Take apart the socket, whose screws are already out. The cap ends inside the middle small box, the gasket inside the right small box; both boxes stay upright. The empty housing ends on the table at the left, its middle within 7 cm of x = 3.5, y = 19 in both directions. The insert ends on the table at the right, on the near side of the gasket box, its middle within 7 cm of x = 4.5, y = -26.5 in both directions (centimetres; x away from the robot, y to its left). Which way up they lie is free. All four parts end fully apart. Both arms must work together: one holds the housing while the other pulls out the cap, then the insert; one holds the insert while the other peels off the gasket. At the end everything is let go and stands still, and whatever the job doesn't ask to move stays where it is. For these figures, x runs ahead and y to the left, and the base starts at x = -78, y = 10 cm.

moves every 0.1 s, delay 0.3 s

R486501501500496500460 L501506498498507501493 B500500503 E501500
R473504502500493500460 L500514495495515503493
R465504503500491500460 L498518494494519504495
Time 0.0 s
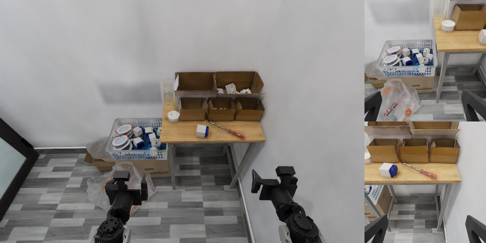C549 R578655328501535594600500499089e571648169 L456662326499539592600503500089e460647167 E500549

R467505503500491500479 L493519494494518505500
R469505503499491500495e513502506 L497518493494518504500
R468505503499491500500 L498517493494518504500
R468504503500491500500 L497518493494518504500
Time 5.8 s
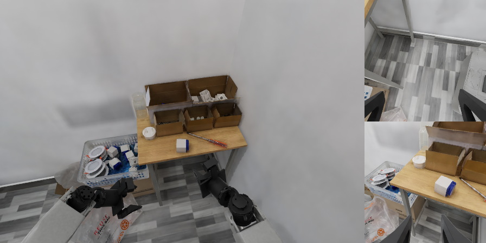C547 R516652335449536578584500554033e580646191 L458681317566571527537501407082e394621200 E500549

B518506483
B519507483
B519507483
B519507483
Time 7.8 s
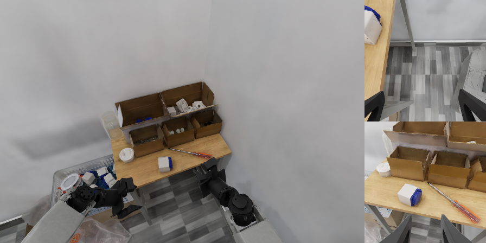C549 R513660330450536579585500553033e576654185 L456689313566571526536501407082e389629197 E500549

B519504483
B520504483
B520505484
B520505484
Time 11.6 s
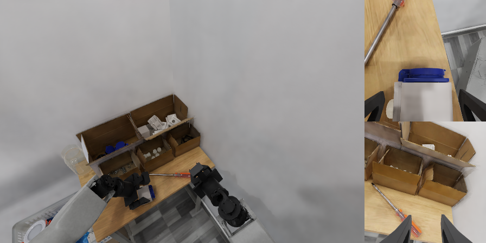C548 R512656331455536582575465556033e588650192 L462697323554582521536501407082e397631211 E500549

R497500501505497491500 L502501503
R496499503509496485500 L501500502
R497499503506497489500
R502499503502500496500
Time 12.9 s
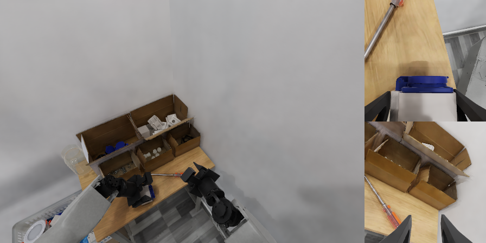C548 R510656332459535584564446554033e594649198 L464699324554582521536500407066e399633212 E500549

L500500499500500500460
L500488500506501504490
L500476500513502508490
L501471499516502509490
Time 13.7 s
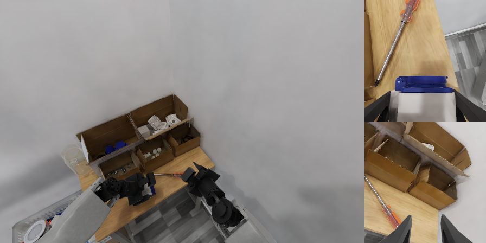C548 R510656332459535584564446554033e594649198 L465691325546581535534521408064e396630208 E500549

L507499501516503509490
L507498502517502509490
L507497502517502509490
R494501499496498499500 L507497502516503509490
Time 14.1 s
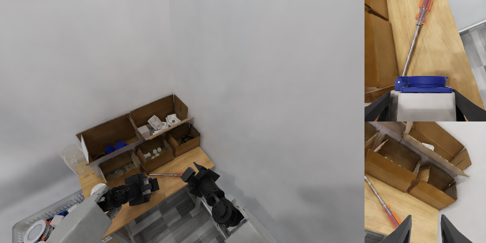C548 R510656332459535584564446554033e594649198 L465687327535575555525550417064e395629203 E500549

R488503498493496497500 L507497503516503508490
R484500499492495497500 L506497504516502508490
R483499500492495497500 L506498504516502509490
R484499501492496496500 L506498504516502509490
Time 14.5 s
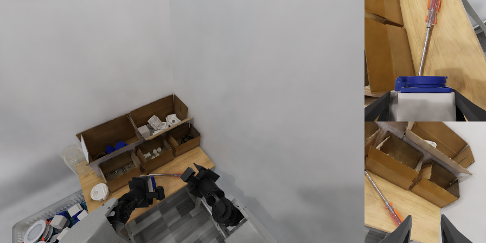C548 R509658331458540582563447557033e594649199 L467686328528566570516569429064e395629200 E500549

R483499501492496496500 L505499504516502509490
R483498501492496497500 L505499504517502509490
R484498501492496497500e487503519 L505498504517502509490
R484499501492495497500e485502518 L505498505516501509490
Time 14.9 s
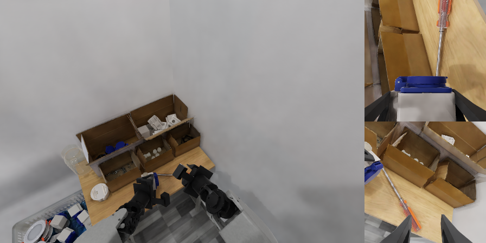C548 R503659330456552573556453568033e593650207 L470684330524550583504585447064e397630198 E500549

R482500499491496497500 L505498505516501509490
R486500501493497497500 L505497506517502509490
R489498503496497498500 L505495507517502509490
R491499502497498498500e486502507 L505496507517502509490
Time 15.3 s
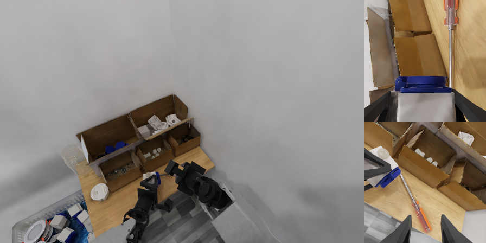C548 R496660329454565561549461578033e589651215 L473685331521530593489595472064e401633197 E500549

R490501499496498498500e482503503 L505495507517501509490
R486502497495498499500 L505496507517501509490
R487503498495497499500 L505495507517502509490
R489502501496497498500e485501507 L506496506517502509490
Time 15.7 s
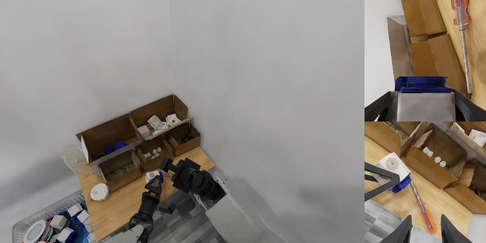C548 R493660330455569556545463581033e587650221 L475684332522512597477597493064e404635198 E500549

R491501502496498498500e480502504 L505496507517502509490
R483503500494498499500 L506496507516501509490
R478506495492496499500 L505496506514501508490
R483504501495497498500e473501504 L504496505512501506490
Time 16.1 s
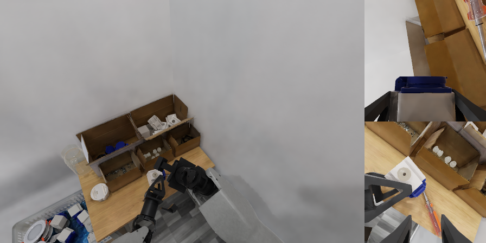C548 R490661331456575550542468585033e581651224 L478682333525489596464591520064e409638201 E500549

R487501504497499498500e473501500 L502497504506501503490e511506500
R486502499497498499500 L500498503e509504496
R487504497497498500500 L500497501
R491504499497498499500e480500496 L501500498
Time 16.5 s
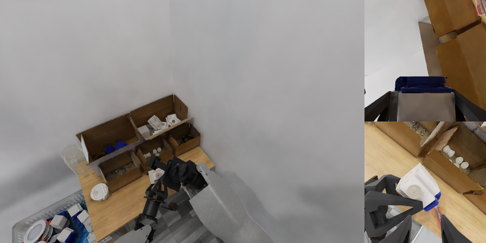C548 R484663330456580542538474589033e573651226 L479682335528477593456583534064e413641203 E500549

R493502501497499499500e475500493 L501501498
R488500499
R486503494497498501500
R493504497 Le506502496
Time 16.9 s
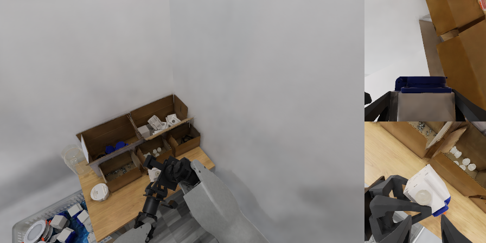C548 R482665330457582537536477591033e567651226 L479681336527476593456583534064e415642203 E500549

R498502500e489500495 Le506502496
Re490500495
R497498499
R495500495
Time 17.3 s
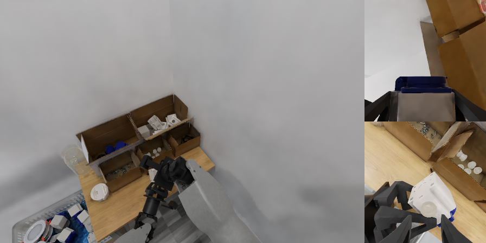C548 R478666329456583534534480592033e562651225 L479681336528476593456583535064e415642202 E500549

R498501497
hold
hold
hold
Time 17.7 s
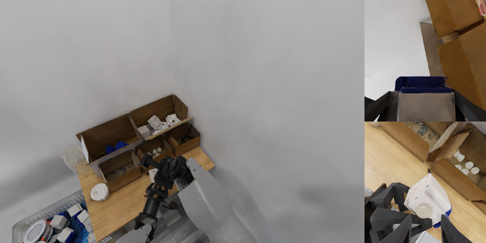C548 R478666329456583535535480592033e560651225 L480681335528476593457583534064e416642202 E500549

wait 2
R498503501
R497506502499499500500
R496507502
R496506503e478499489
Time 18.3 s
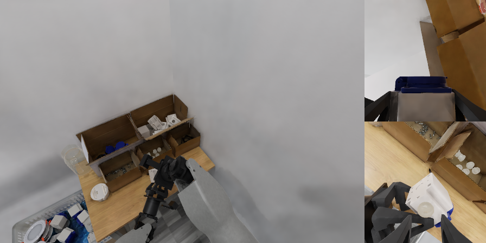C548 R478666329456583535535480592033e560651224 L479681335528476593457583534064e416642202 E500549

R495505503e478499489
R491505500
R491505496
R499502501
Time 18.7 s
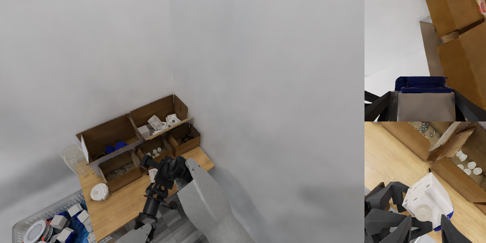C548 R478669331457583535534480592033e557651223 L479681335528476593457583534064e416642202 E500549

R501500502
hold
hold
R501500501500500501478
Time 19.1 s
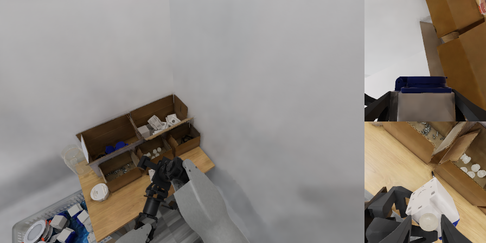C548 R475670330456583533533481592033e554651222 L479681335528476593457583534064e416642202 E500549

R501500501500500501478
R500500500500500500489
R500500499500500500492
R500500500500500500492
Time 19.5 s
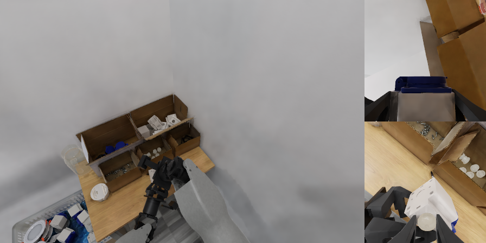C548 R476670330455583533534481592020e554651222 L479681335528476593457583534064e416642202 E500549

R500500500500500500492
R504492496
R508484493
R511480496501497498490
R510480502503495496490e504500506
R505491516507491493490e499498516
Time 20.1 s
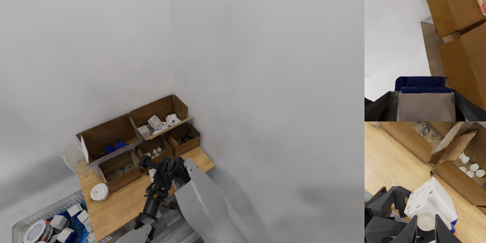C548 R476668330455583533534482592020e554651222 L480680335529476593457583535064e416642202 E500549

R497499525509487492490
R491503527508485490490
R496505531509486489490
R498505532509486489490
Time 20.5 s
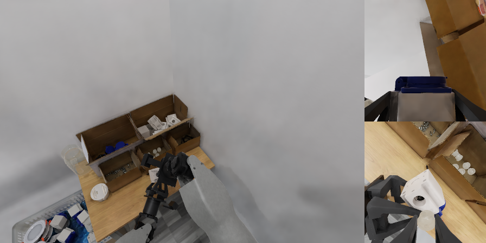C548 R479664331458584533523474594020e557650226 L479681335528476593456583534064e416642202 E500549

R498506531509486490490
R496505530509486490490
R497505530509486490490
R497505530509486489490
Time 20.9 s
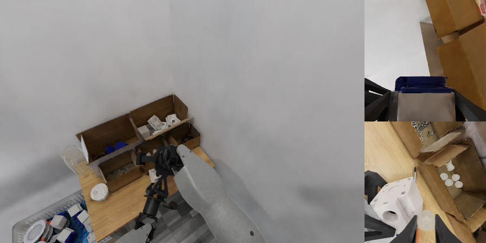C548 R476667343463586535495461592020e560647241 L479681335528476593456583534064e416642202 E500549

R497504531509486489490e509485537
R496506532509486489490e507483538
R497507535508486489490
R497512531504491492490
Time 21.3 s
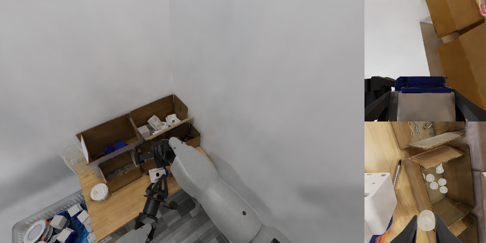C548 R473670352468587537474454585020e561643251 L479681335528476593456583534064e416642202 E500549

R495515524501495494490
R491514516500496496490
R490510509500497497490
R492507507
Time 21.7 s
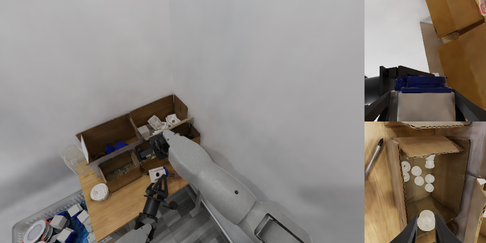C548 R473675364473588539455452575020e561638263 L479681335528476593456583534064e416642202 E500549

R494506507499500499490e497492512
R496506506e499491513
R498504508499500499490
R500503509
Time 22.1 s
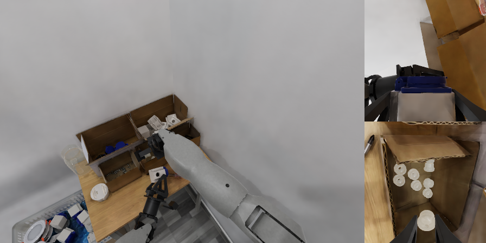C548 R470680367475589538451455574020e557635267 L479681335528476593456583534064e416642202 E500549

R498505506
R495504504499499500490
R495503503
R496500503e500494508
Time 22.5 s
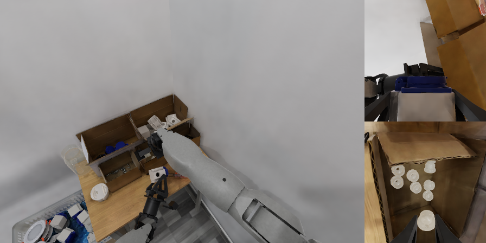C548 R469684369477590537450457575020e556632270 L479681335528476593456583534064e416642202 E500549

R497498502e502495507
R500497503
R503498503
R503499503
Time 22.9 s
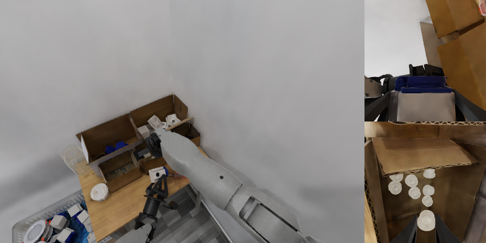C548 R467685369476591535449458575020e555632271 L479681335528476593456583534064e416642202 E500549

R502500502
hold
hold
hold
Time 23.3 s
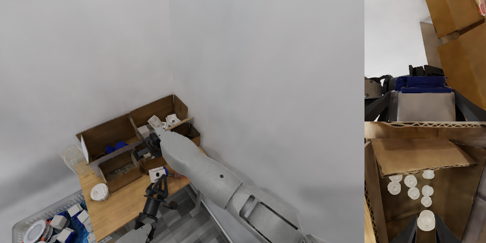C548 R467685369476591535449458575020e556631272 L479681335528476593456583534064e416642202 E500549

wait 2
R501506500
R502512501500500499490
R502512500
R501510499
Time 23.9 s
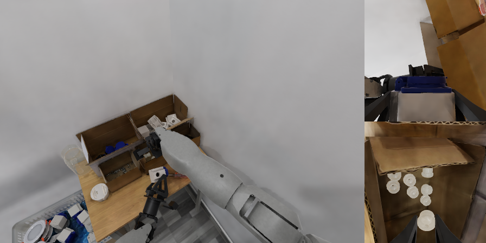C548 R468684370476590536450457575020e556631272 L479681335528476593456583534064e416642202 E500549

R498507499
R497507499e501496505
R497507499e502496506
R499505502
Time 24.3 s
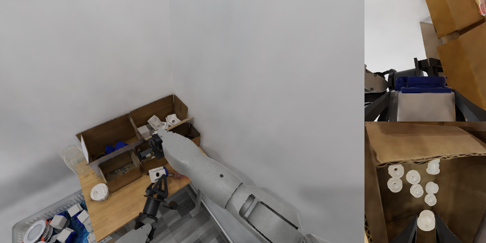C548 R470689371477591536450457575020e556631272 L479681335528476593457583534064e416642202 E500549

R502505506
R499505503
R498503500499500499514
R496499499500499500506
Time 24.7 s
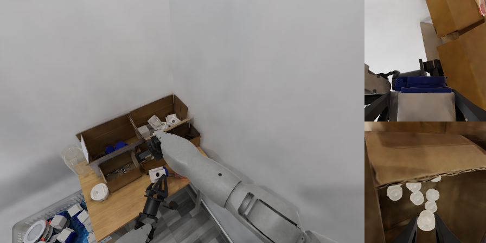C548 R468691371477591536449458575020e556630274 L479681335528476593457583534064e416642202 E500549

R496498499
R498500498
R498500498
hold
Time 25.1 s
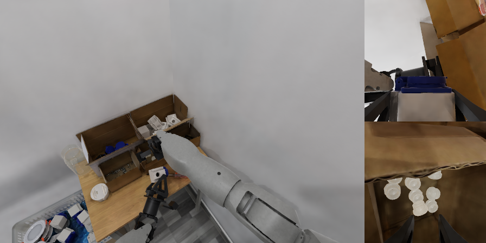C548 R469692372478591536449458575026e555629274 L479681335528476593456583534064e416642202 E500549

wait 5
R503487495
R507474490
R509466488498502504500
R513468489495503508500
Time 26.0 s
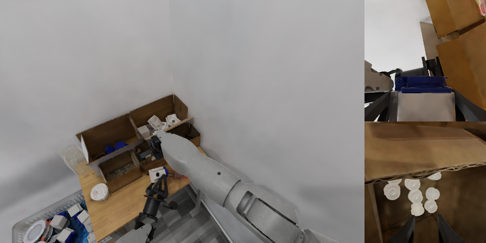C548 R468691371477591535449458575026e556630274 L479681335528476593457583534064e416642202 E500549

R511480492495503508500
R515484490494504510507 Le506502496
R517483484491504514507 Le507503495
R522485479490505516519 L500499498496504494490
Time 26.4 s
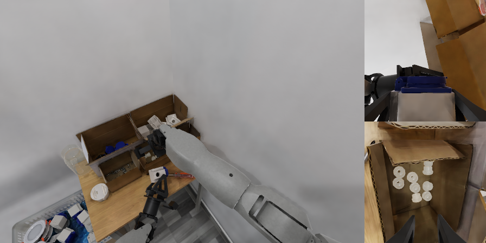C548 R470677367471590533453457577026e562632272 L479681335528476593457583534064e417642202 E500549

R528491481490505516515 L499497496493510490490
R528495479490505516522 L495494496492512489490
R527496477490505516515 L488495497492511490490
R524496476489504516520e523513471 L487494499492510490490
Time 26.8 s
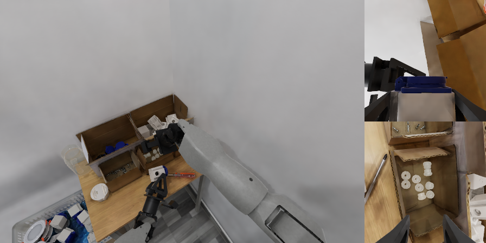C548 R476668362454585526467457584041e570636266 L480680335530478593463587533064e417642200 E500549

R521496477489504516513e520512471 L492494497493511489490
R518500478490505516512 L493495496493512489490
R513504476490505516506 L492495497492511489490
R505511472490504516500 L491494498492511489490
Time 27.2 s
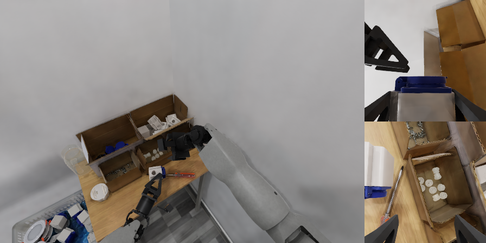C548 R486665353434573517484465592070e579643253 L478678334544483588485596526064e408638200 E500549

R500514470490504517500 L490493499493511489490
R498513471489505517500 L491493498493512490490
R497512472489505517500 L491493499492511490490
R496511472490504517500 L491492500492511489490
